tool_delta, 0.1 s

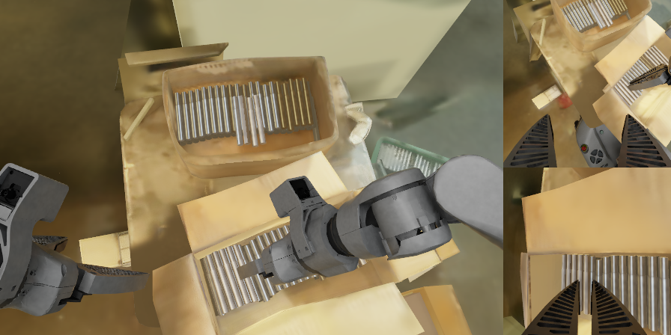R 21 725 61, -46 88 -11, 82 47 32, 19. L -181 572 58, 23 96 13, 91 -17 -38, 119. Base. Camera 1508, 3 95 32, 100 -3 0

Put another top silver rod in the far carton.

R502499503500500500499 L500500500 B500500500
